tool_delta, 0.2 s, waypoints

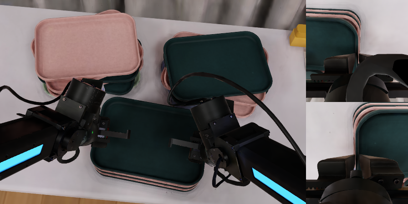R 134 814 290, -4 94 34, -98 -10 17, 6. L -93 817 334, 17 91 39, -98 11 18, 6. Camera 898, 3 90 44, 100 -3 0

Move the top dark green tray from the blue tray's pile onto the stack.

R499498508501498501494 L497501506500496502494
